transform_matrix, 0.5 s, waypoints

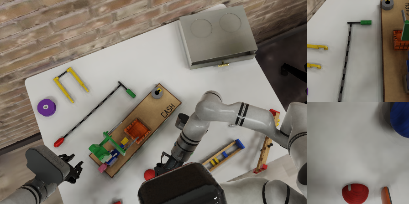R 105 5 42, -42 58 -70, -81 -58 0, 10. L 264 209 138, 31 -39 -87, -88 -47 -11, 25. Camera 116 27 990, 25 -11 -96, -39 -92 0
right matrix: 0.409 -0.811 -0.418 0.105 -0.569 -0.585 0.578 0.005 -0.714 0.002 -0.700 0.042; gripper: 0.010
left matrix: 0.363 -0.879 0.311 0.264 -0.795 -0.466 -0.389 0.209 0.486 -0.106 -0.867 0.138; gripper: 0.025

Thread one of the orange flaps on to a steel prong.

right matrix: 0.392 -0.821 -0.415 0.107 -0.577 -0.571 0.584 0.002 -0.716 0.010 -0.698 0.069; gripper: 0.000
left matrix: 0.362 -0.879 0.310 0.264 -0.795 -0.465 -0.391 0.209 0.488 -0.105 -0.867 0.138
